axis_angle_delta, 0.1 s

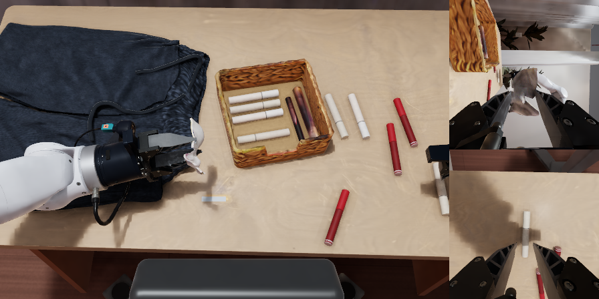R 390 -393 55, 0 0 -100, 1 100 0, 27. L 392 63 154, 14 -98 13, -1 13 99, 38. Camera 8 3 851, 48 1 -88, 0 -100 -1

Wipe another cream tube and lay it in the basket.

right position: 0.1 0.1 -1.1; rotation: 0.34 -0.84 -0.41 0.9; gripper: 2.8
left position: 0.0 0.0 0.0; rotation: 0.56 0.44 0.71 0.1; gripper: 0.0
